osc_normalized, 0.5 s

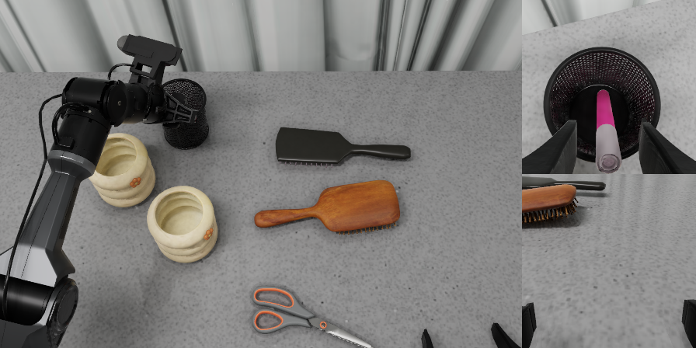R 171 -296 41, 94 10 -33, 10 -99 0, 100. L 530 151 126, 53 -25 -81, -36 -93 4, 40. Camera -1 -4 861, 48 1 -88, 0 -100 -1

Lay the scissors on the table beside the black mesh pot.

[0.000, 0.000, 0.000, 0.000, 0.000, 0.000, -1.00, -0.054, 0.019, 0.122, -0.001, -0.019, 0.008, 0.20]
